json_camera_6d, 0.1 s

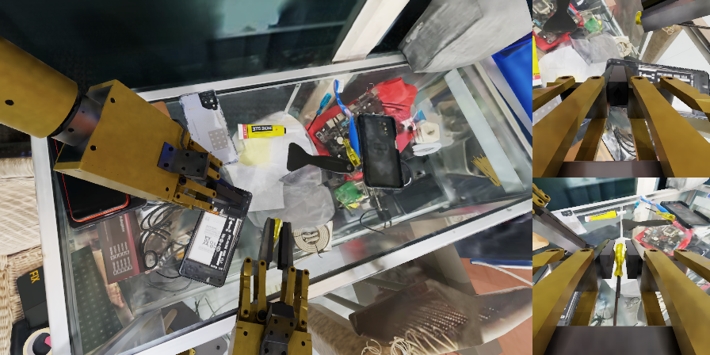R 16 81 366, 9 -69 72, 96 25 12, 13. L -56 32 390, 42 34 84, -15 94 -31, 0. Camera 414, 18 -27 -94
{"right": {"position": [0.016, 0.081, 0.366], "rotation": [0.258, -0.680, -0.686, 0.962, 0.245, 0.119], "gripper": 0.013}, "left": {"position": [-0.056, 0.032, 0.390], "rotation": [0.893, -0.005, -0.449, -0.150, 0.940, -0.307], "gripper": 0.000}}

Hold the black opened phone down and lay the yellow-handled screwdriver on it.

{"right": {"position": [0.017, 0.080, 0.362], "rotation": [0.255, -0.679, -0.688, 0.963, 0.246, 0.114], "gripper": 0.000}, "left": {"position": [-0.059, 0.032, 0.392], "rotation": [0.898, -0.003, -0.441, -0.149, 0.939, -0.309], "gripper": 0.000}}
